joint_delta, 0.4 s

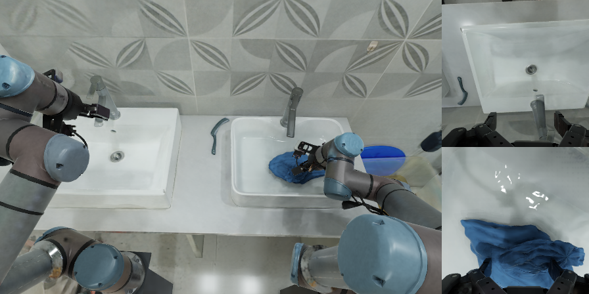R joints 77 -97 141 -147 -78 -42, 419 -280 86, 28 16 -95, -50 86 -1, 88. L joints 72 -126 112 -102 -80 -15, 375 439 409, 47 2 -88, 0 100 3, 87. Camera -95 28 970, 56 3 -83, 5 -100 0

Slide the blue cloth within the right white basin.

R500530507464506501499
